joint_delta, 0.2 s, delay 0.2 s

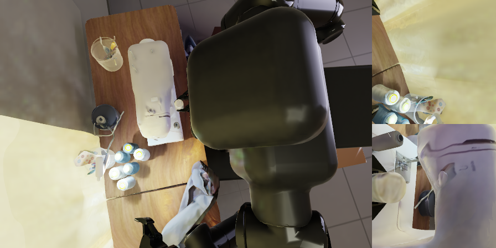R joints 68 -14 15 -124 6 -11 -9, 188 -128 139, 90 21 -38, 23 -97 0, 30. L joints 23 8 23 -152 -18 71 -54, 363 326 270, 79 -22 -58, -27 -96 0, 107. Camera 169 74 942, -1 -15 -99, -100 5 0

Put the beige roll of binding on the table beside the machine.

R579409423563407354495494
